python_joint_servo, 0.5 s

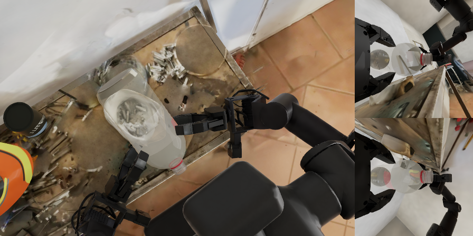R joints 12 -31 12 -106 104 -36 -43, 323 -25 128, 35 92 17, -43 0 90, 88. L joints 14 52 -27 -108 -89 -12 43, 317 69 127, 44 -88 17, 43 4 -90, 88. Camera 150 61 1350, 15 -9 -98, -54 -84 0
right.servo_j([0.213, -0.547, 0.214, -1.845, 1.812, -0.634, -0.750])
right.gripper.move(0.088)
left.servo_j([0.237, 0.902, -0.464, -1.891, -1.546, -0.212, 0.755])
left.gripper.move(0.088)

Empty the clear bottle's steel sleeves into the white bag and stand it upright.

right.servo_j([0.187, -0.561, 0.156, -1.895, 1.352, -0.872, -0.278])
right.gripper.move(0.082)
left.servo_j([0.243, 1.021, -0.415, -2.003, -1.152, -0.391, 0.488])
left.gripper.move(0.078)
